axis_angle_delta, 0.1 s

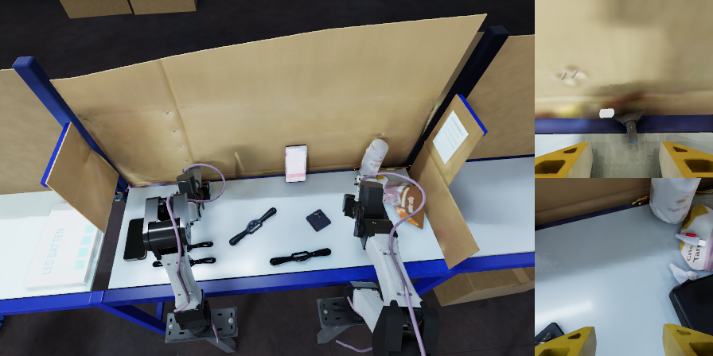R 297 -281 145, 74 -17 -66, -23 -97 -1, 37. L 489 257 17, 82 0 -57, 0 -100 0, 38. Camera -158 28 970, 57 -3 -82, -8 -100 -2

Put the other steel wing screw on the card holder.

right position: -1.3 -2.5 2.1; rotation: 0.10 0.68 -0.73 4.1; gripper: 3.8
left position: 1.0 -0.2 -0.5; rotation: 0.03 -1.00 0.01 1.7; gripper: 3.7
